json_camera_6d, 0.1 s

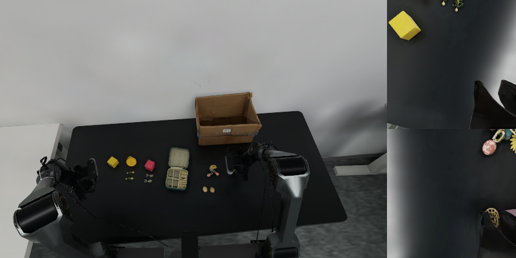R 198 194 1101, -25 50 83, -7 -86 50, 18. L -419 238 957, 19 48 86, 39 77 -51, 22. Camera 1050, 1 -55 -83
{"right": {"position": [0.198, 0.194, 1.101], "rotation": [-0.966, -0.065, -0.251, -0.071, -0.865, 0.497], "gripper": 0.018}, "left": {"position": [-0.419, 0.238, 0.957], "rotation": [0.902, -0.430, 0.038, 0.388, 0.767, -0.512], "gripper": 0.022}}

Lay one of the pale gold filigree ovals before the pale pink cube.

{"right": {"position": [0.199, 0.208, 1.103], "rotation": [-0.966, -0.074, -0.249, -0.071, -0.846, 0.528], "gripper": 0.016}, "left": {"position": [-0.419, 0.238, 0.957], "rotation": [0.902, -0.430, 0.038, 0.388, 0.767, -0.511], "gripper": 0.021}}
